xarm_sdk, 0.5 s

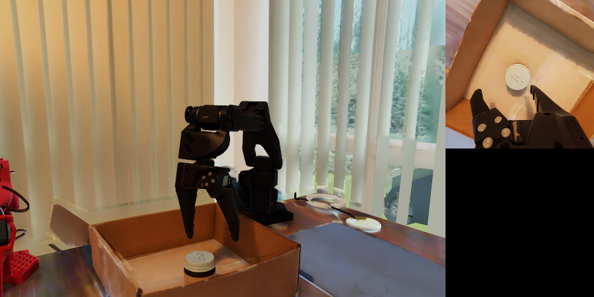R 168 -228 79, 14 -20 -97, -84 -54 -1, 58. Camera 587 -427 265, -87 47 -16, 48 88 1
arm.set_servo_cartesian([168.1, -228.3, 79.0, -179.4, -13.8, -57.6])
arm.set_gripper_position(427)

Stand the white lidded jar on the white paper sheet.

arm.set_servo_cartesian([166.0, -239.4, 68.5, -180.1, -12.6, -56.0])
arm.set_gripper_position(428)
